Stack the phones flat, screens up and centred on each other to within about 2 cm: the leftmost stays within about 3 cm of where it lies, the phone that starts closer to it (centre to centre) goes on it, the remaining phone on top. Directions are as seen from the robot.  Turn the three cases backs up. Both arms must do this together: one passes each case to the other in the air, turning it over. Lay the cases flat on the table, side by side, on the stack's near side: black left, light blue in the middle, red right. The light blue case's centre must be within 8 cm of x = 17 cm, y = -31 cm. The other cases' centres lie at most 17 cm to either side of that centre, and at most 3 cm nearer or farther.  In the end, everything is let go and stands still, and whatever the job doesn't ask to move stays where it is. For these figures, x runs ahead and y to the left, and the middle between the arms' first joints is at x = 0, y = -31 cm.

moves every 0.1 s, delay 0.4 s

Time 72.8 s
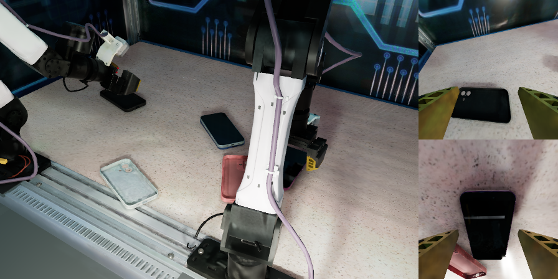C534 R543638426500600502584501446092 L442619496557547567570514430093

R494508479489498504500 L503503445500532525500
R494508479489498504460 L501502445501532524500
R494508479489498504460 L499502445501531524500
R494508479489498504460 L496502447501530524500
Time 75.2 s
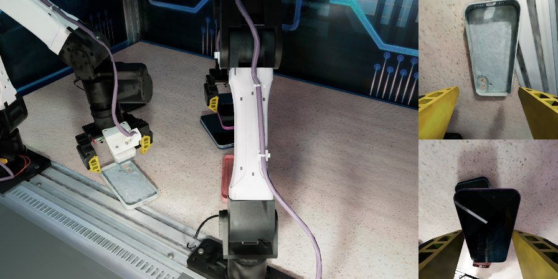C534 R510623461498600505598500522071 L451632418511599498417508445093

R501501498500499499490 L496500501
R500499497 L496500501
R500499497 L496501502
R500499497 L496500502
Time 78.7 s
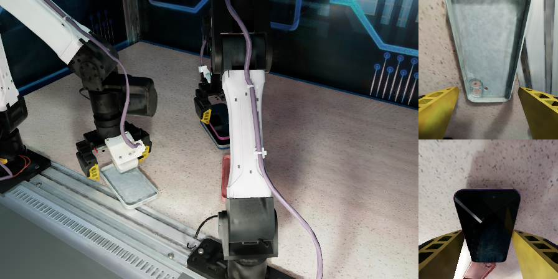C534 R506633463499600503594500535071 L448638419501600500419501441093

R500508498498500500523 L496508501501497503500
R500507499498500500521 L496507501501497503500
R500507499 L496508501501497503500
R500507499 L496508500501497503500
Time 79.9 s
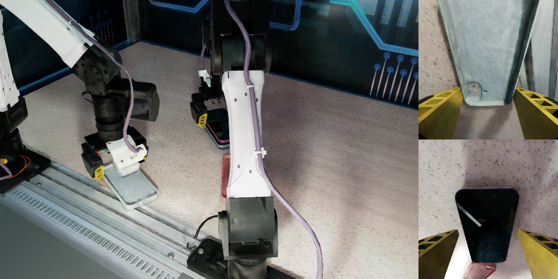C534 R506635463500600500594500535092 L448640419499600501420500441074

L498458505497496499490
R499475500502499502500 L504445511491495492490
R499451499504499503500 L510437517486493483490
R497436497511497508500 L512448522481492478490
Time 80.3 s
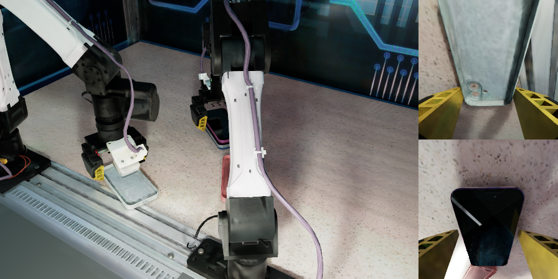C534 R506637462500600499594501535092 L448640419499600501420500440074

R495427494518495512500 L513460521479494477490
R492429489525493517500 L516471518477496475490
R491438491530492520500 L518476515476497472490
R491451497533492522500 L525473513476498468490
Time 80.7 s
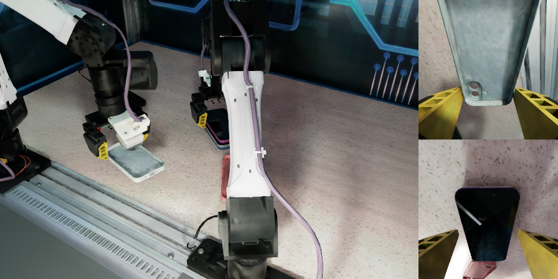C534 R506633463499600500593501536092 L451626424510599495425504434074

R489458503534491523500 L531468513477498464490
R487458508537490523500 L535464514478498461490
R486453509539489523500 L535461515478498460490
R485448509541489523500 L535458516479498459490
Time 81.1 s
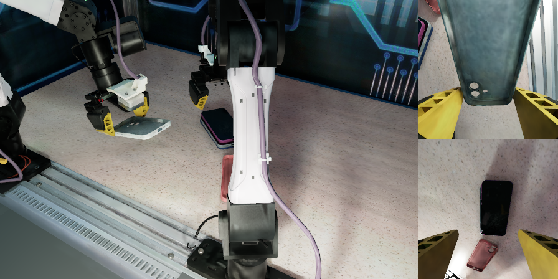C534 R505617456487598516591506541092 L453620435530593480436504423074

R485444509542489523500 L535455518480497458490
R485443508543488523500 L533456517480497460490
R485442506543488523500 L530457517481497462490
R486440504543488523500 L528459515482498466490
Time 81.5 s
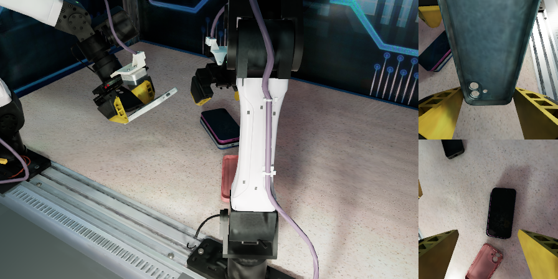C534 R503612452467587536587513548092 L459615443556576467446503416074

R486437501543488522500 L524460514484499468490
R485435499542488522500 L521460511487500470490
R484435496541488521500 L518461509489501472490
R481434493540486519500 L516460503491503473490
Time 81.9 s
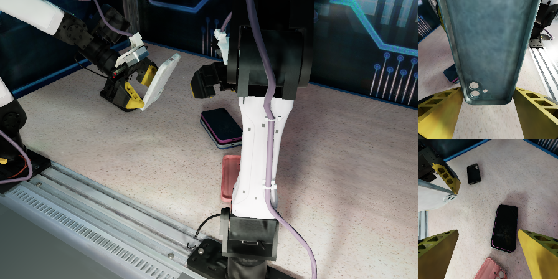C534 R501605451448565556581515557092 L467609450579549463456503410074

R479434489540485517500 L515459499493504473490
R471436485537483514500 L511459488496507474490
R463442480533481512500 L509460479498509476490
R465453480526483508500 L504463473501511480490
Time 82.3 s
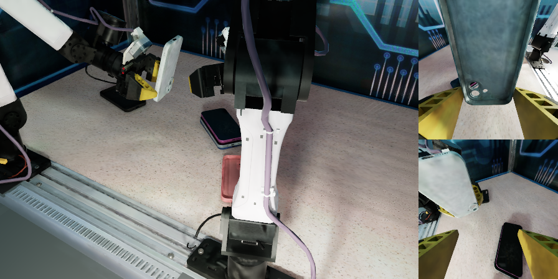C534 R497597450434535567574515566092 L474605454589526462462496408074

R468465480519484505500 L501468471503511483490
R485480487510492502500 L498481483502507491490
R497492493503498501500 L497494494500502498490
R500496495 L497499499
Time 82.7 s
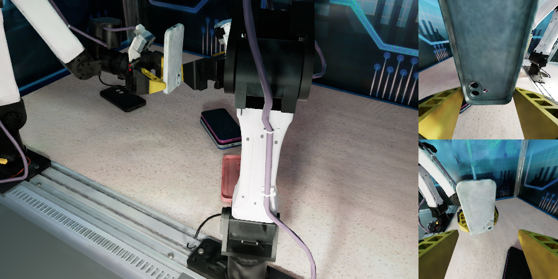C534 R490586449424508564565506576092 L479600454591508459459495409074

R500496495 L497499499
R500495495 L497498498
R500494495 L497497498
R500494495 L497496497
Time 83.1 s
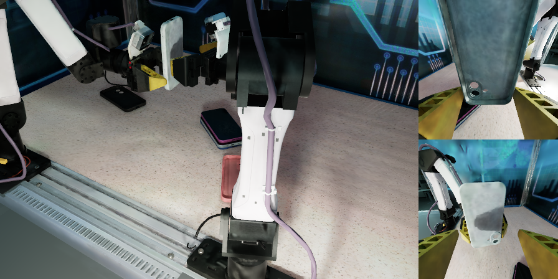C534 R486582447419502559559502581092 L480596450589502455455498411074

R500494495 L497496497
R500494495 L497496497
R500494495 L497496498
R500494495 L497496498
R500494495 L497496498
R500493495503499500500 L497496497
R499492496504499500500 L497496497
R499492497504499500500 L497496497
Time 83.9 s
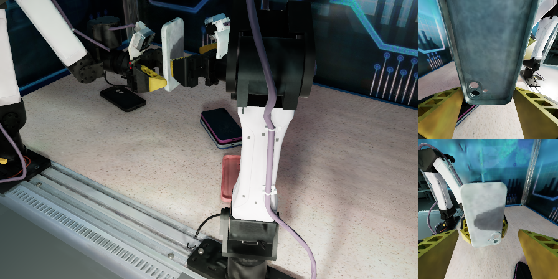C534 R486583447419502559559503581092 L480596450589502455455497411074

R498494498503499500500 L497496498
R499495498 L497496498
R499495498 L498495498
R500496498 L498495498501501498490
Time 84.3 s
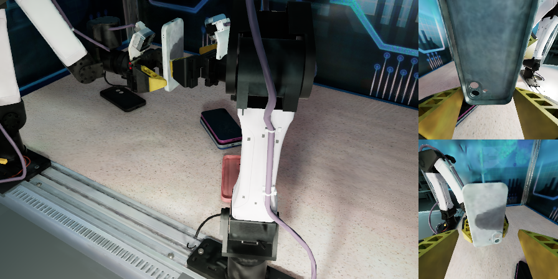C534 R486582446419502559559504581092 L480596450589502455455497411074

R499496498 L498495497
R499496498 L498495498
R499495498 L498495498501501497490
R499495498 L498495498
R499496498 L498495498501501497490
R499496498 L498495498502501497490
R500495498 L498495498502501497490
R495497498501498500500 L500497493501502498490
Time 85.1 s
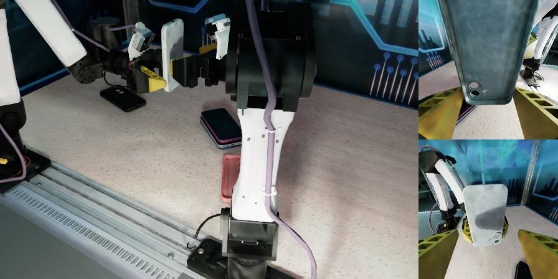C534 R486582446419501559559504581092 L480597450589503455455496411074

R491499497 L502498489500503499490
R486499495500496500500 L502499485500505500490
R481500494500494500500 L503499481500505500490
R482499494501495500500 L503499482500505500490
R483499494501495500500 L502499483500505500490
R487499495501496500500 L502499488500503500490
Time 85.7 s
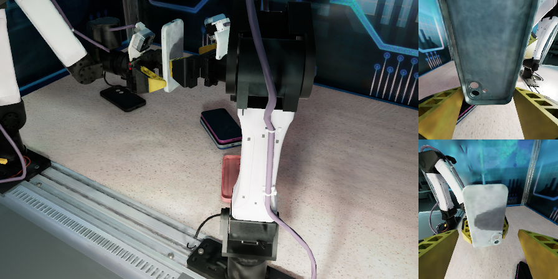C534 R485582446419501558558504581092 L480597449589502454454496411074

R490499497501497500500 L501499491
R494499498 L501499495
R496499499 L500499498
R499499500 L500499501
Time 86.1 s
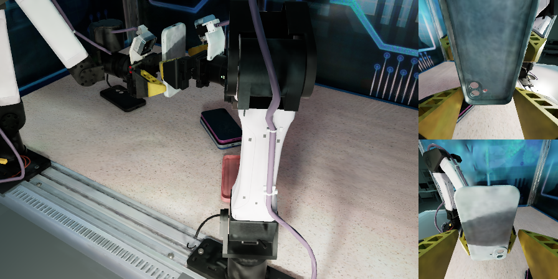C534 R480582444416502554554504584092 L481597443586503449449495414074

R500499501501500500500 L500499502
R500499500501500500460 L500499502
R500499500501500500460 L500499502
R500499500501500500460
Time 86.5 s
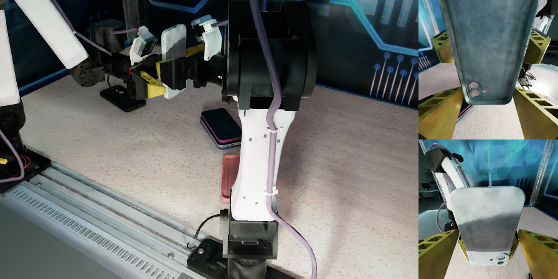C534 R478582444415502553553504585092 L481597442585503447448495415074

R500499500501500500460
R500499500501500500460
hold
hold
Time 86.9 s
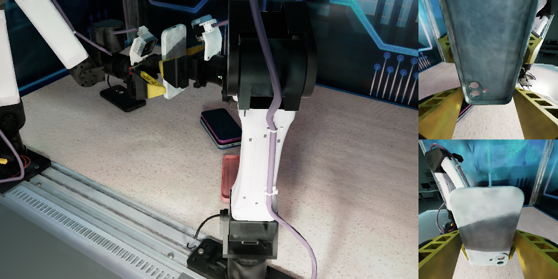C534 R478582444415502553553504585074 L481597442585503447447495415074

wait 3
L500499500500500500520
L500499500500500499520
L500499500500500499518
hold
hold
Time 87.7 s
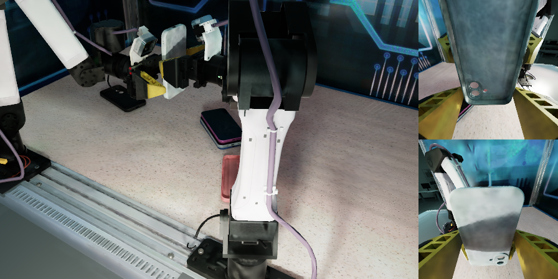C534 R478582444415501553553504585074 L481597441585503447447495415074

hold
R509503503496505499490 L500500516501495500500
R519506506493510498490 L499500532502490500500
R517514504485516496490 L506507555507482502500
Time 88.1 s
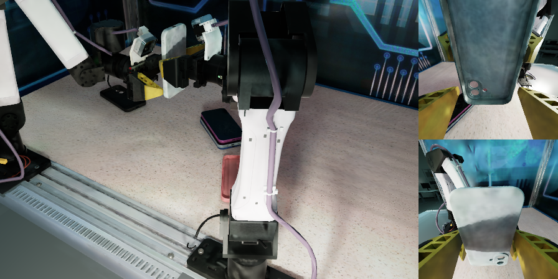C534 R478582444415501553553503585074 L481597441585503447447495415092

R515521501478521494490 L513513569511477505500
R506530497472523493490 L518522576517474510500
R502539495467523492490 L518532578520474515500
R499546493463523491490 L510543575521475522500
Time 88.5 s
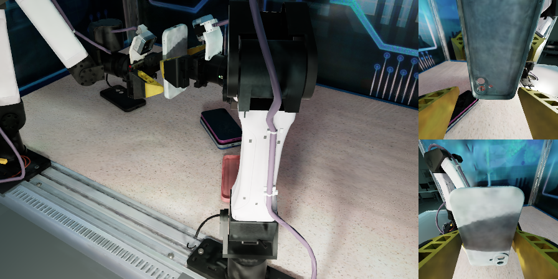C534 R480582444417503556556506583074 L480597446587503452452495413092

R501546493462525491490 L502550573522477526500
R503539494463526491490 L491551567523481530500
R504529495466526491490 L483552562523485533500
R505524495468527491490 L473550555522489536500
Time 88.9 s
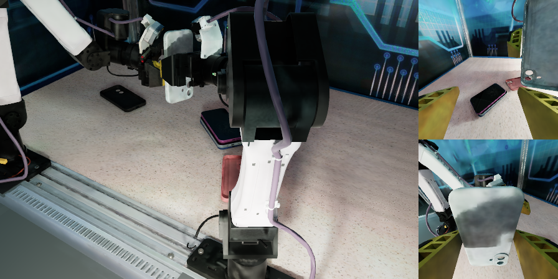C534 R481587443429520568571518568074 L485599468596513475474508404092

R505526493468527491490 L466549549520493538500
R505531492466526491490 L458547541518497540500
R506535490465526490490 L452544535516501541500
R506533488465526490490 L446540527514505542500
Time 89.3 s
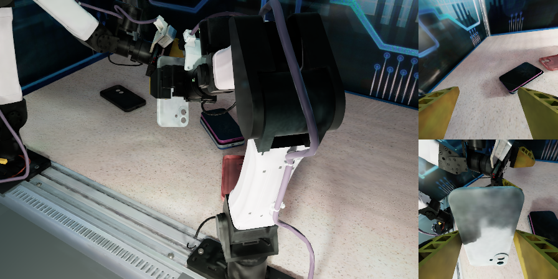C534 R478599440446550568584532543074 L484608489593538500490526404092

R505531486466526490490 L441536521511508543500
R504529484466526490490 L437530513508511543500
R504529483466525490490 L434526507505514543500
R504529480466525489490 L431521501502517543500
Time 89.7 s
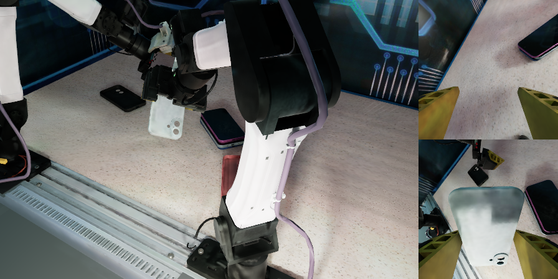C534 R476607438464573558593535514074 L474617504575564516485540410092

R504529478465524489490 L429517496499519542500
R503535475464524489490 L425517490495521542500
R502541472463524488490 L423519486492523542500
R503547471468519490490 L433528484490521536500
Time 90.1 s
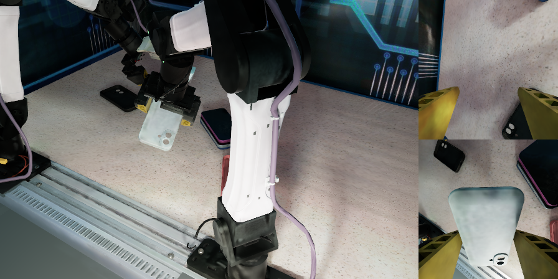C534 R473615436480590539594529483074 L459621511550584520464541416092

R503548470474514492490 L443537482489518531500
R503537473481509494490 L459536482490513522500
R502528476486505496490 L470533483491509516500
R504515483491502496490 L482520484492506509500
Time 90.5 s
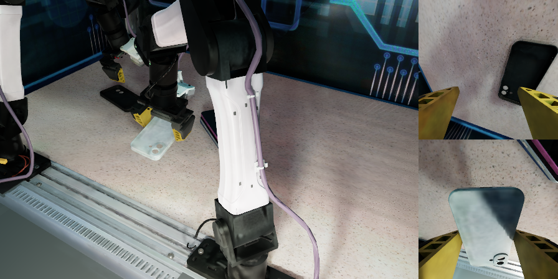C534 R472626435492599514589513457074 L441623513522596517440527425092

R507506490495499496490 L493507488494503504500
R506503492496499496490 L495503490495502503500
R506503491495499497490 L495503490495502503500
R506503490495499497490 L495503490495502503500
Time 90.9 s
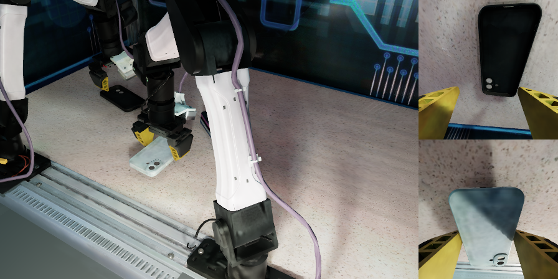C534 R472636431496600501585504447074 L432631511506599511429512431092

R506503489494499496490 L495503490495502503500
R506503489494499496490 L495503490495502503500
R507503489494499496490 L495503490495502503500
R507503489494499496490 L495503490495502503500
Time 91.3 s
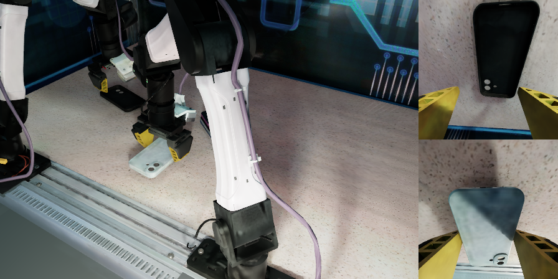C534 R471636431496600502584505447074 L432632511506599511428511431092

R507503489494499496490 L495503491496502503500
R507503489494499496490 L497502493497501502500
R507503489494499496490 L498502496
R506503489494499496490 L499502497
R506503490495499497490 L499502498
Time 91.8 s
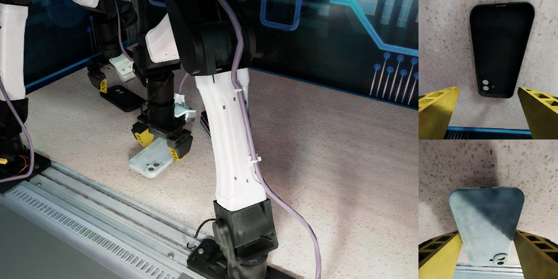C534 R471636432496600502584505447074 L432632510505599509428509431092

R505502492496499497490 L499502498
R504502494497499498490 L499502498
R504502494497499498490 L499502498
R504502494497499498490 L499502497
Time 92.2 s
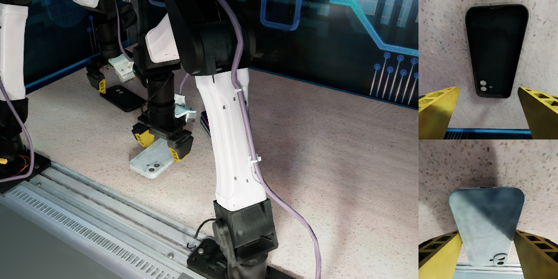C534 R472636431496600500584503447074 L431632509504600508427508432092

R504502494497499498490 L499502498
R504502494497499498490 L499502498
R504502495497499498490 L499502499
R503502496497499498490 L499502498
R502502497 L500502498
L500502498
L499502499
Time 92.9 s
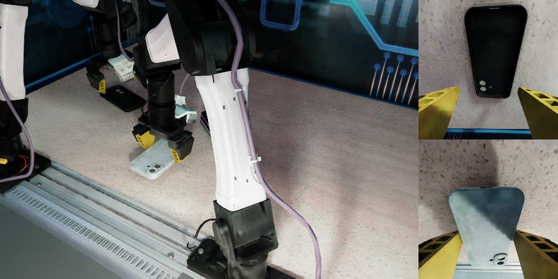C534 R472636430497600499585502447074 L431632509504600507427508432092

L499502499
L499502499
L499502499
R500499502 L499502499
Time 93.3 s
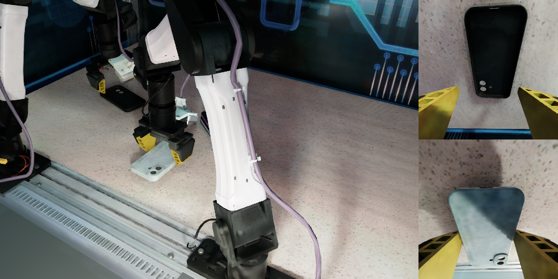C534 R473637428498600497585499447074 L431632509504600507427508432092

R499499502 L499502499
R499498503 L500502498
R499498503 L500502498
R500502500 L499507498498500501500
R501506497500500500490 L498512497496500502500
R502508496 L497517496495500503500
R502511495 L497518495495500503500
R502511496 L498515496496500503500
R500509498 L498514496496500502500
R499506502 L498511497497500502500
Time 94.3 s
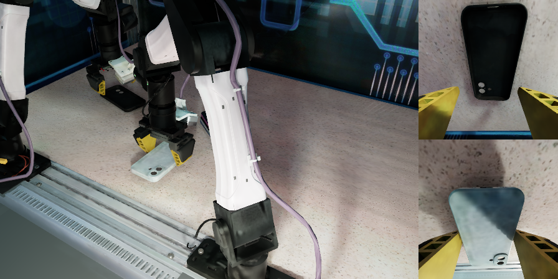C534 R473638428499600496585499447074 L431634508502600505427505432092

R498504503 L498509497497500502500
R498504502502500501520 L499506498
R498503503502500501520 L499506498
R498503503502500501518 L499506498
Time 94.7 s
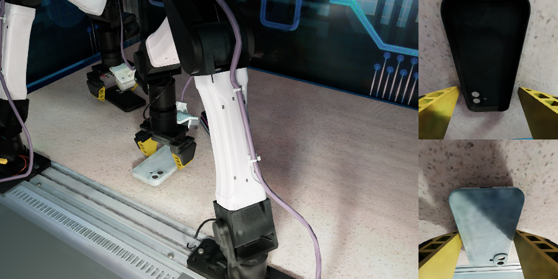C534 R474639427500600494585497447074 L430639507499600500427500431092

R498503503 L499506498
R498503503 L499506498
R498503503 L499506498
R498503503 L498506498499500501460
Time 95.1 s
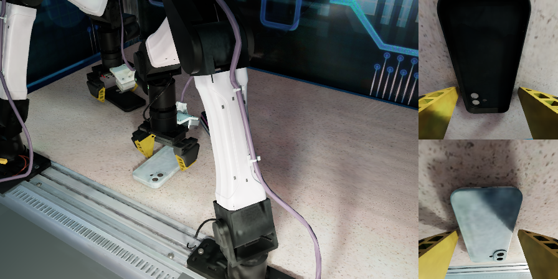C534 R474639427500600494585497447092 L430640507499600500427499431092

R498503503 L498506498499500500460
R499503502 L497506496498500501460
R500503499 L497506496498500501460
R501502497 L498506496498500501460
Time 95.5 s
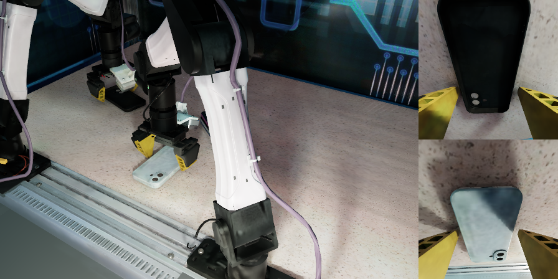C534 R474639427500600495585498447092 L430640507499600500427499431083

R501487497 L500482493497499499490
R501472497 L503458490495499496490
R503452500505497500500 L513442481491497489490
R506432503511493502500 L523433475488495481490
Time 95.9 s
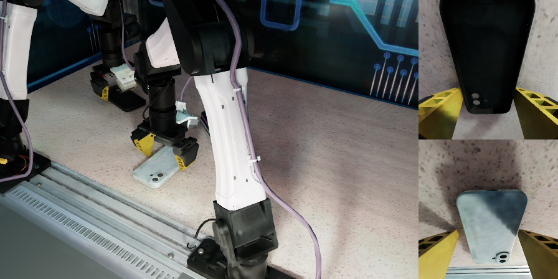C534 R473639428498600497585500447092 L430640508499600500427499432074

R509428508520488503500 L530436465485492474490
R513432511527484504500 L534439458483490470490
R516447512529482503500 L537444456481488467490
R518461512530481502500 L540447457480488466490
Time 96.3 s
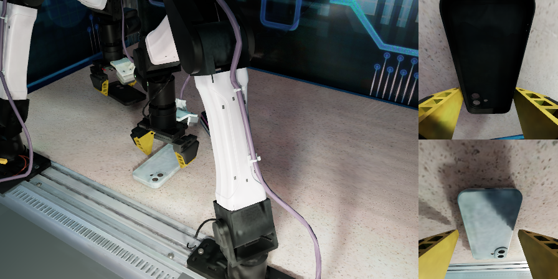C534 R474636428499600497586499448092 L432634506501600493427497432074

R517466518531481502500 L540450456479488465490
R515462524535481504500 L540451455478488465490
R512457527537480505500 L541450456478487464490
R510453528539480506500 L545447460480487462490
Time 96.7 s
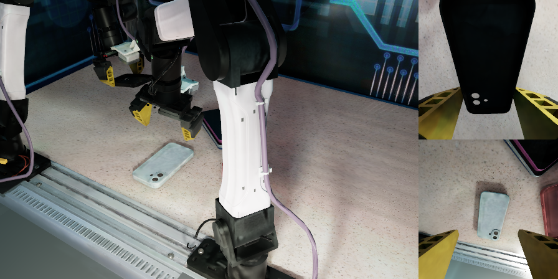C534 R476618429492598519592514464092 L441622496525594479431502427074

R507451528539479507500 L547445465483488461490
R504451527539477507500 L548443467484489460490
R502449526539476508500 L544445473486490462490
R501446525540475508500 L539446478488491465490
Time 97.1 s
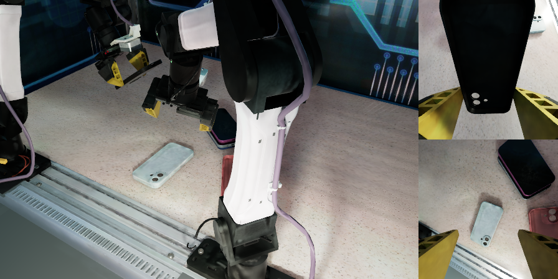C534 R483612431486590541596522485092 L449615483551577463442500419074

R500443524542475508500 L535447484491493468490
R499440522543474508500 L531448487493494470490
R498437520544473507500 L528448488495496471490
R498435518545473507500 L525448487496497472490
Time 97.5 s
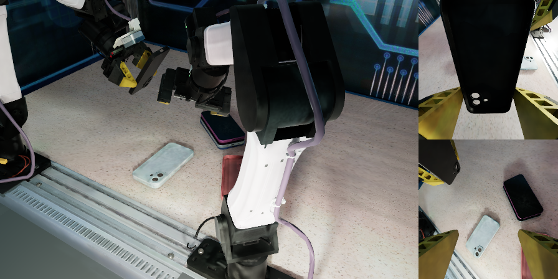C534 R488606436473575561596528509092 L460609472573554458452497412074

R498433515546473506500 L524446485498499473490
R497435513546472506500 L522445482499500473490
R491437509545470505500 L520442481501500472490
R486438504545469504500 L519441480502500472490
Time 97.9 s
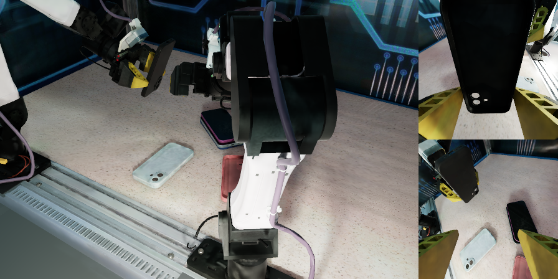C534 R493598442456553573590529533092 L467606466585536460460492409074

R473442493540469503500 L518443474503502472490
R464447485536471502500 L518447470504503474490
R465456481528476501500 L513456473504503478490
R468465481521481501500 L508459480505502481490
